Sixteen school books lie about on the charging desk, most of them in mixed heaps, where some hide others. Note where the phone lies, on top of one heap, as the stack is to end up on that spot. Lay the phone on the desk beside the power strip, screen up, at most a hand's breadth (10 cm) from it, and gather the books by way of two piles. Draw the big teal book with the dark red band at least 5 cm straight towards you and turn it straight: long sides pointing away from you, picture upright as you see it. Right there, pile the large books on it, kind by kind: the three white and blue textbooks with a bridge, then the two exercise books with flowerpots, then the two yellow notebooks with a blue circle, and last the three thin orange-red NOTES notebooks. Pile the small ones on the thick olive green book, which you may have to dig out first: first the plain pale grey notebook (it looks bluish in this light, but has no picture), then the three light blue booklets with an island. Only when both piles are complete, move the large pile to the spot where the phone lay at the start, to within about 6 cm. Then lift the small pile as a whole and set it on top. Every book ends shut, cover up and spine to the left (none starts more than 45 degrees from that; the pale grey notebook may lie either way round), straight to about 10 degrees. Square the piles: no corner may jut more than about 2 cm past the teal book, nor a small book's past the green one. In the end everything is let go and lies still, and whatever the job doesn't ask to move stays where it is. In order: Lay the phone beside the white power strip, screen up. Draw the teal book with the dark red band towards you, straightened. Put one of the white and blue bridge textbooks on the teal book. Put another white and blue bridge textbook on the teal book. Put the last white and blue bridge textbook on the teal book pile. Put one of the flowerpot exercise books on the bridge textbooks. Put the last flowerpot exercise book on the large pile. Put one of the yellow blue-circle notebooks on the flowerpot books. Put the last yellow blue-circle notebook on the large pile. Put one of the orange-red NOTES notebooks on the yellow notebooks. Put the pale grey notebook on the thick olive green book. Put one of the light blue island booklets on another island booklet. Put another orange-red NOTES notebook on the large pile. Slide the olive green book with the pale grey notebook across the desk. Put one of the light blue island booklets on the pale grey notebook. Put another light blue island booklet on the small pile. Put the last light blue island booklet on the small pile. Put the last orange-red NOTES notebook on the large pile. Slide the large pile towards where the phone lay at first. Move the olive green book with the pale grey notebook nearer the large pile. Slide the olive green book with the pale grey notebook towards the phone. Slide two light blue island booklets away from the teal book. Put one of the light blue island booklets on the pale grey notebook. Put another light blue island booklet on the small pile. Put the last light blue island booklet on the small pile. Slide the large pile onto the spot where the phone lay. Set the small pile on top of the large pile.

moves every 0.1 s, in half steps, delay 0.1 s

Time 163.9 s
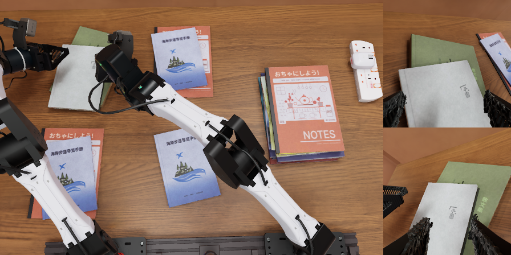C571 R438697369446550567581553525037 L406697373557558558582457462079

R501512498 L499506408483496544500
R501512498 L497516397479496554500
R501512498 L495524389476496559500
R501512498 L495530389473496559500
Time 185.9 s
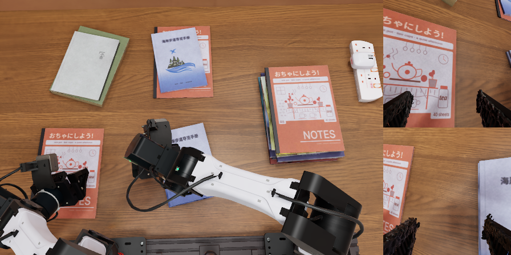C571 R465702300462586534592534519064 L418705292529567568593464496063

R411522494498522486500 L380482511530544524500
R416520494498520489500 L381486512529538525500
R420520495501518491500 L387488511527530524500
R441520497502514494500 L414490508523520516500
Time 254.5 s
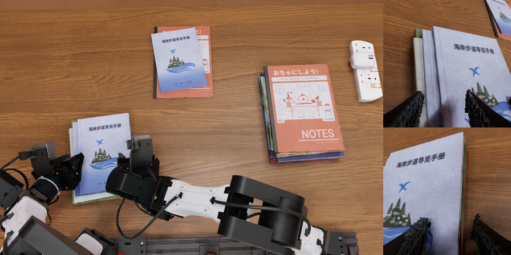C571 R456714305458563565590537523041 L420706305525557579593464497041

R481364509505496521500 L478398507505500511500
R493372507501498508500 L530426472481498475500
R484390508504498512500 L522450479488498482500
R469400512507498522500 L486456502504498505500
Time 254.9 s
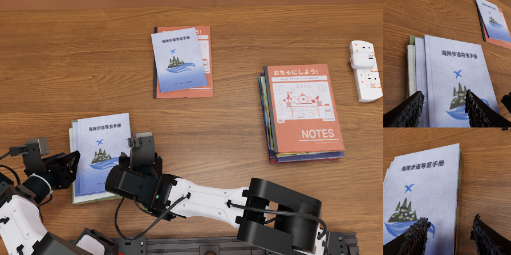C571 R459706304461566564592533522041 L425697301532560573588453500041

R469416512505498523500 L471460514510498514500
R472422512505498521500 L472464512510498514500
R470422511507498522500 L474464513510498514500
R469422512505498523500 L474466513510498514500
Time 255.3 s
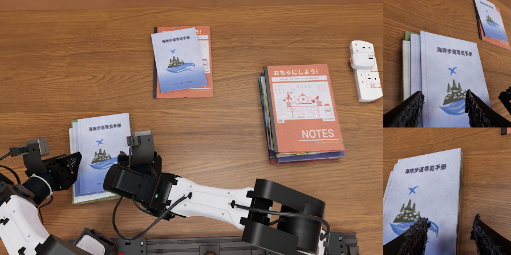C571 R458704304460566564592534522041 L424696301531560574589454500041

R475432512505498521500 L479472509509498511500
R484454508504498512500 L487484505505498506500
R495482504 L493492503
L498494503
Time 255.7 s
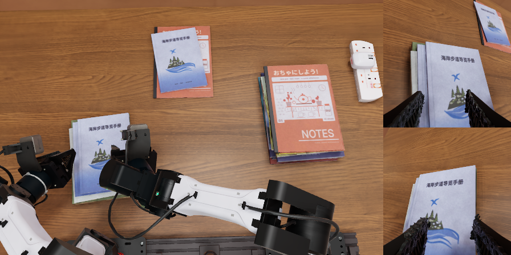C571 R455695305454560565588541524041 L421693302528559575591458499041

R500504500 L498496503
hold
hold
hold
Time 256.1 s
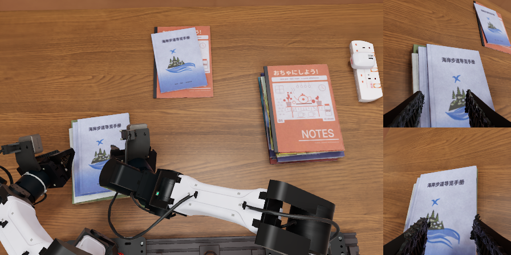C571 R455695306454560565588541524041 L421692303527558577591460498041

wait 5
R512504518 L513502516
R522504535 L523502533
R543508564 L548508556496498495500
R559514579 L566524569488496489500
R573516591500494493500 L579536578483490483500
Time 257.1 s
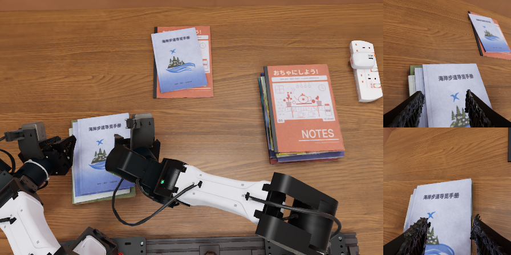C571 R461695319455559567588543521041 L428688317529553580594467488041

R574516594500490493500 L577544581478482482500
R572516592500488493500 L572554582475478483500
R570516588499486492500 L563558584475476487500
R568518587499484492500 L556550591477474494500
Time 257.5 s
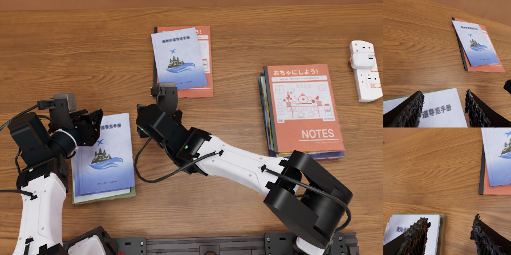C571 R475695339456558569588542521041 L443692333533555577591461489041

R565520588499484492500 L551530602486476500500
R559520590500484493500 L549520608490476503500
R552522596499482494500 L549520608492478504500
R548528598499482494500 L550522606492480504500
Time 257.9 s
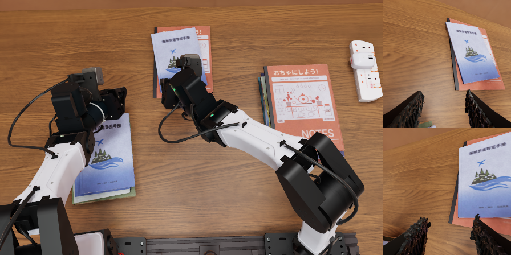C571 R487694355456557569589540523041 L453693349531557576591460493041

R551532597497482493500 L552520607494480505500
R550532596496484495500 L553520609497482505500
R550534596496484495500 L556520608498484506500
R544540587496484495500 L550528599498484506500
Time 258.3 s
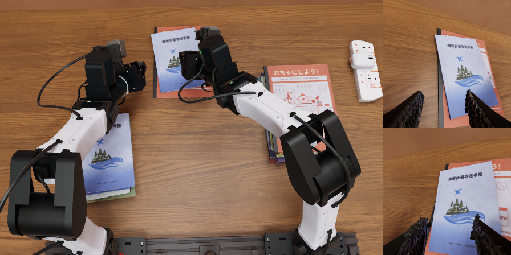C571 R499694375455556570589538526041 L465694368528557577592461495041

R541550578495486497500 L547534589497486505500
R521562547494486498500 L529548560494488505500
R505572523492488497500 L513560534494488505500
R492562501491490499500 L502552511494490505500
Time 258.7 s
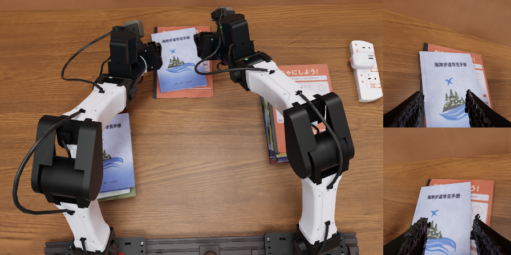C571 R507700387454557568589537528041 L472699380526557578592461498041

R485542497494492498500 L499536504494492505500
R486526495497494500500 L499520502497492505500
R488522496497494500500 L502514501498494506500
R489526495494494501500 L501520498497494505500
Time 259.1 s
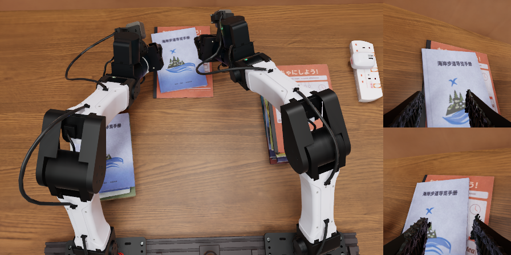C571 R506701387454557568588537530041 L472700381525557578592461499041

R489528495493496500500 L501520498497494505500
R491526496493496500500 L498518499497496505500
R493518495 L497514498
R496510495 L497506500
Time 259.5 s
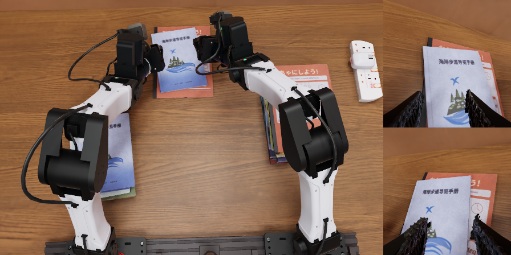C571 R506704387452559565588538530041 L472702381523559578593463501041

hold
hold
hold
hold
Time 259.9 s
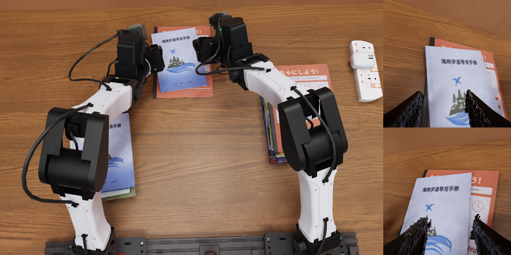C571 R505704386452559565587538530041 L472702381522559578593464501041

hold
R498524503 L503522502
R495546504 L505544506
R495564504 L505564506
R497572500 L503572502
R500564497 L501562498
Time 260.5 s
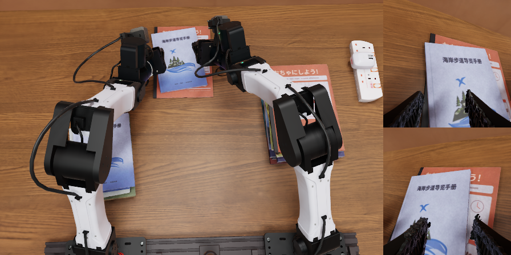C571 R505711388452558566587538531041 L472710383522558578593464501041

R502558494 L500552493
R503544490 L500538490
R504536488 L498530489
R504534488 L498528486
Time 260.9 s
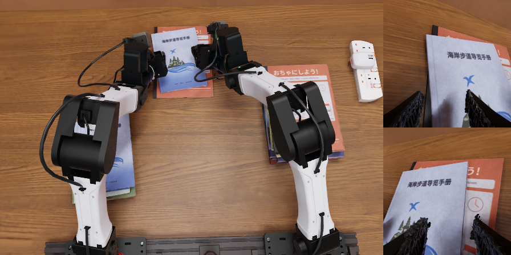C571 R504716389451557566587538531041 L473715384522558579593463501041

R505536486 L498530486
R505534486 L498528486
R505530486 L497526483
R505524486 L496520485
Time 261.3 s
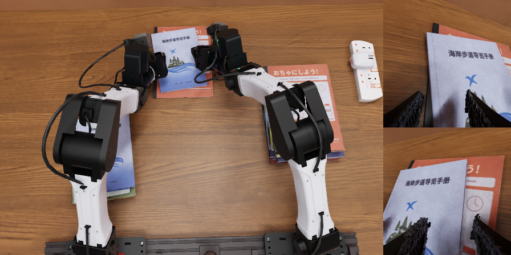C571 R504718389451558566587538531041 L473716384522558579593463501041

R505522486 L496518485
R505522486 L498518486
R505522486 L498518486
R503518490 L498516486
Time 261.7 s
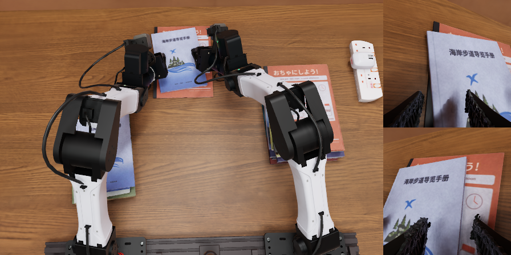C571 R505720388452559565587538531041 L473717383522558578593464501041

R502510494 L498512489
R500504497 L499506494
hold
hold
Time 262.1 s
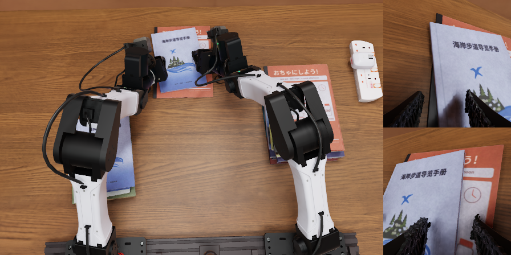C571 R505720387452559565587538530041 L472719382522559578593464501041

hold
R487502491 L512500496500500497500
R477504484501502498500 L523500492
R466500479499498502500 L536498491499504494500
R461498475497492505500 L539494493500508493500
R464496475493490510500 L545490492500512490500
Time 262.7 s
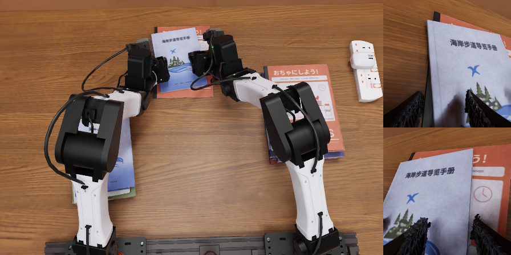C571 R501720386452558566588536532041 L474719382521559578593463503041

R462494473492488511500 L553488491501516488500
R454490468492482514500 L567484488500522486500
R442488461490478517500 L580480488500528483500
R444468465493478517500 L580466488503528482500
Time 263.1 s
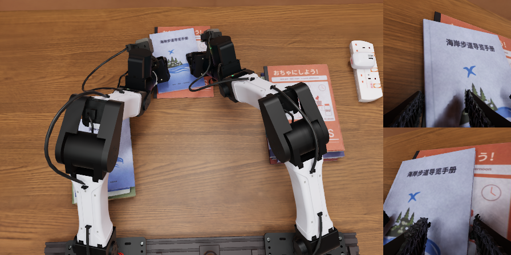C571 R500720385451558566587537532041 L474719382521559578593463503041

R444450468495480518500 L579452489504528483500
R442424471497480518500 L579430492505528482500
R442398474499480519500 L578408494507528483500
R440374475503480520500 L577386495510528483500
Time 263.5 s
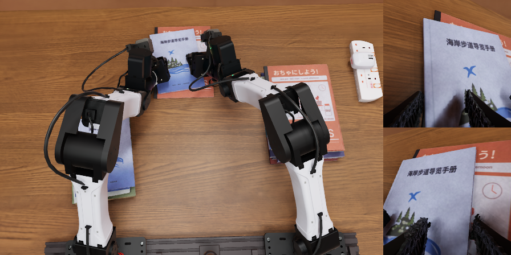C571 R501720384452560563587537531041 L474719380522561576593463503041

R438352481509480521500 L575366501517526483500
R427334468511480522500 L563348491519524484500
R420326453511480522500 L551340477517524483500
R402336424508480523500 L532354447514526483500
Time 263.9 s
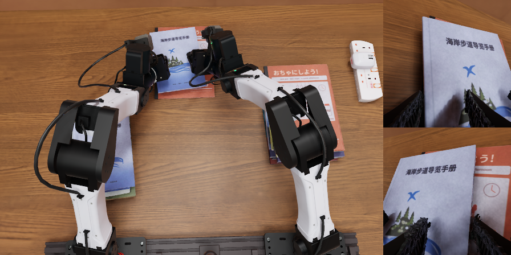C571 R501710382452561563588537530041 L475708378523561576593462502041

R387356393505478523500 L513376423512526484500
R375382372501478523500 L501408405509528484500
R374396367501478523500 L499422401508532486500
R377406366500480524500 L501434398509534487500
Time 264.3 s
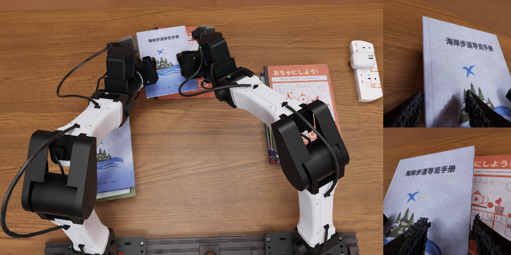C571 R491700369451560564587537532041 L465698365522561576592461504041

R379410366502480526500 L503438399512536486500
R379416366500482527500 L504448397512536486500
R381420367500484527500 L504454397512538486500
R382424365500484527500 L502460396510538485500
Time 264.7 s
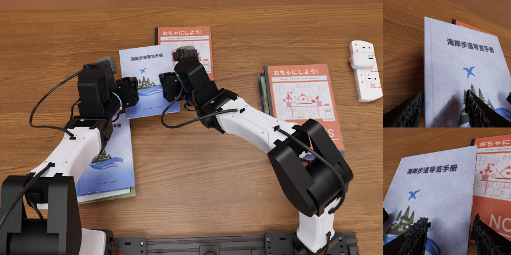C571 R480698352450560563587538532041 L453696348522561576592461505041

R384424366499484529500 L504462397512540484500
R387424366498486528500 L505462399514540483500
R388422367496488529500 L507462397517542483500
R391424367496488529500 L507462400517542483500
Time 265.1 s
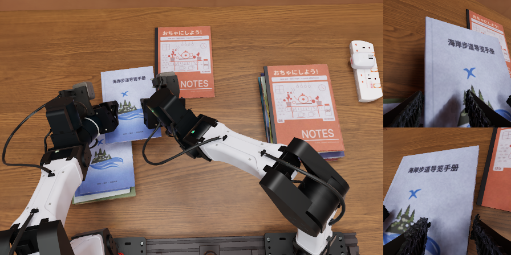C571 R468699334450560562586538533041 L441696331522562575591460506041

R393426368495490528500 L509462401520542482500
R395432372493490527500 L511460408523540482500
R396434380493492527500 L511458415526540484500
R400432395494494530500 L511456429531538488500
